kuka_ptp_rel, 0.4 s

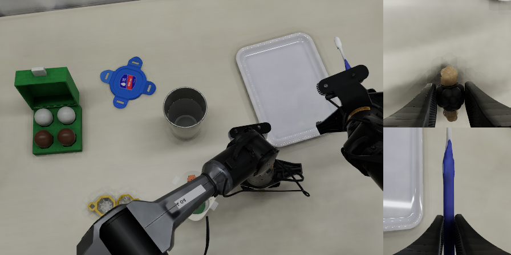R joints 10 80 -46 -53 38 33, 345 -337 172, 57 -37 -74, 10 -86 50, 9. L joints -58 138 -110 -10 58 -49, 241 -150 27, -6 -19 -98, -7 -98 19, 26. Camera 90 17 914, 31 -4 -95, -13 -99 0

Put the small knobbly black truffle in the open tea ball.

R: PTP_REL {A1 0.04, A2 -0.18, A3 -0.21, A4 1.05, A5 -0.14, A6 -0.46}
R: GRIP(3.0)
L: PTP_REL {A1 5.37, A2 -8.09, A3 1.49, A4 -3.83, A5 -2.46, A6 19.05}
L: GRIP(19.5)
